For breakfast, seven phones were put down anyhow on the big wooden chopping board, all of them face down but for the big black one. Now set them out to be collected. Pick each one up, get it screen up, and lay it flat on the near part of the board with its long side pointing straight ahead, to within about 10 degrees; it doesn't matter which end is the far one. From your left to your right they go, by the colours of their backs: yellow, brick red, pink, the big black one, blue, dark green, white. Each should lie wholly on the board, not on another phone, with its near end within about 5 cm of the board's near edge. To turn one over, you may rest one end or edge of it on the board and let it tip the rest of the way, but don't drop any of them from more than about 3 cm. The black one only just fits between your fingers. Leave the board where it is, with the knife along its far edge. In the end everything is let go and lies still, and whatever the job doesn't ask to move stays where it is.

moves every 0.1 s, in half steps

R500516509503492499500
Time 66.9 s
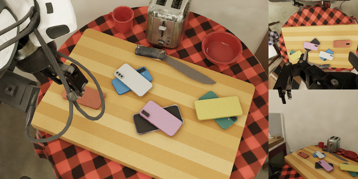C560 R467643334517599503412514545088e440590213

R500530518505484498500
R499562538513466497500
R498586553519450498500
R495606567523438503500
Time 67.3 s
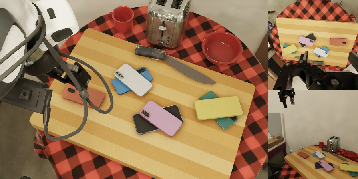C560 R467651340517598511406512531088e442589213

R495616574523432507500
R495622580525428513500
R492622586523428516500
R490626589522428518500
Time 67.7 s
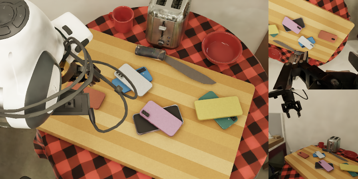C560 R466669352505596527400506498088e450586217

R490628594520430517500
R490628594519434516500
R492628595518438514500
R494622589515444510500
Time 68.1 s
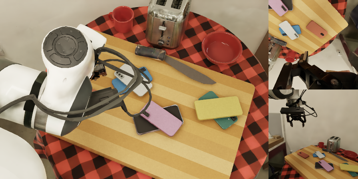C560 R464688364486592535406499465088e462581234

R497616584515450506500
R502602580514456503500
R504592579514460503500
R507590578513462500500
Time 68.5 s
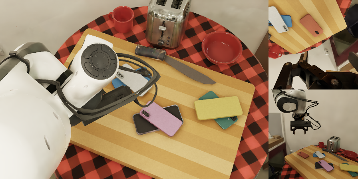C560 R463704372472589536416496445088e466580256

R509590579513462500500
R507604578512458502500
R503616581513454505500
R504630583514452507500
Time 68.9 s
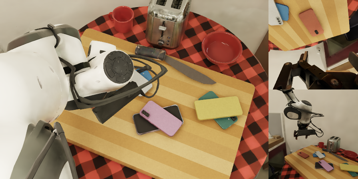C560 R462718379463586535429498430088e460585276

R509640583513450509500
R510648582512450511500
R509652579511450513500
R504650572513452514500
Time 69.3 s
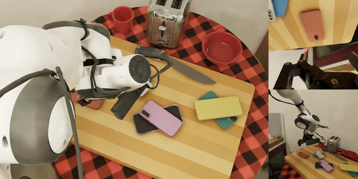C560 R462739387451582528448498414088e456598299

R502644566512454515500
R499630558510468512500
R499618554509480509500
R497592546508490506500
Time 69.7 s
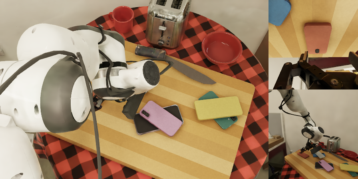C560 R463759391444580521463498407088e458614315

R495570540508494506500
R496546534506496505500
R501528530506498505500
R501512525506498505500
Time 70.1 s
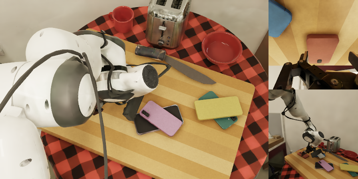C560 R462768393443580520464498407088e459622320

R500502522508500506500
R499494520508500506500
R498492517506500505500
R499492515506500505500
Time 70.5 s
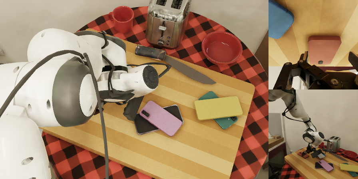C560 R462768394443580520464498407088e459623320

R499492515506500505500
R500494513504500505500
R501496507
R500498504
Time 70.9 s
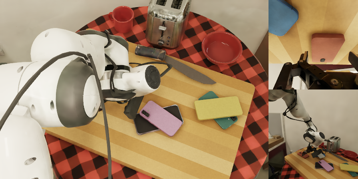C560 R463767396442578522464500407088e461623320

hold
hold
hold
hold
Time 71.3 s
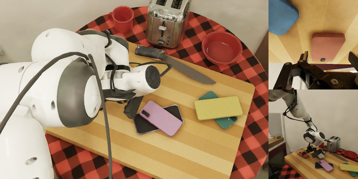C560 R462767396441578522464500407088e461623321

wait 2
R501506498
R500512500
R500512500
R500516500
R500518500
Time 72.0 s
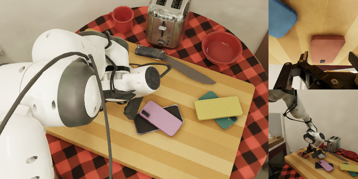C560 R462769396441578522464499407088e461624321

R500518500
R501520503
R501520503
R503520504
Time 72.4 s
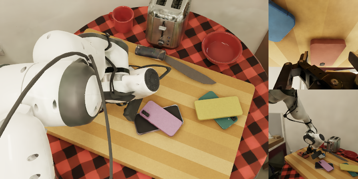C560 R462772395441578521465499406088e461626322

R504520502
R505520503
R505516503
R506510505
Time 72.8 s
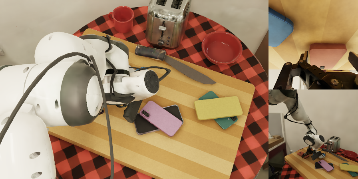C560 R461774395441578521465499406088e461628323

R504506505
R504502505
R505502503
R505502503
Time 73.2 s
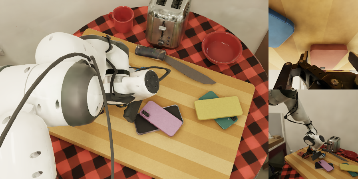C560 R462774396441578521465499406088e461629323

R505502503
R504502500
hold
hold
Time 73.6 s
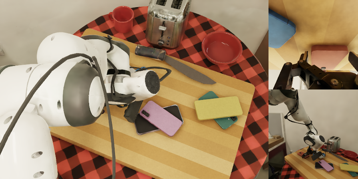C560 R462774396441578522464499407088e462629323

hold
hold
hold
hold
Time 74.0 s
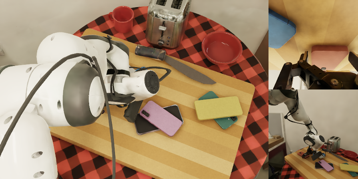C560 R462775396442578522464500407088e462629323

R501498498500498500460
R500498500500498500460
R500498500500498500460
R497502496499498502460
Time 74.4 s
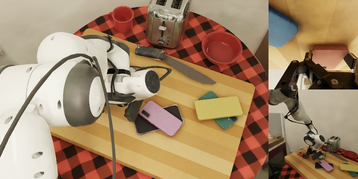C560 R463774397442578522464500407071e462628323

R497504494499498502460
R497504494499498502460
R497504494499498502460
R497504494
R497504494
R497504494
R497504494
R497492494
R497482494
R494444490498500499490
R493408487
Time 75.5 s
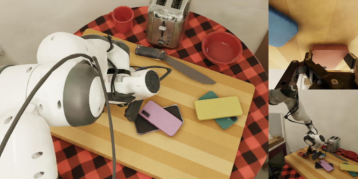C560 R462773396442578522465500406071e461627322

R490378481490518481490
R486360475480536465490
R479366467472548454490
R468378457468552452490
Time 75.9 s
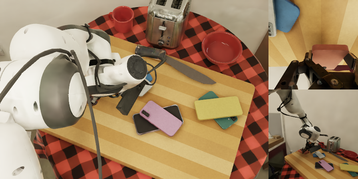C560 R463760396459588523451500413071e454615315

R470400453469552455490
R482420452469552459490
R493436456469550464490
R501442462468550466490
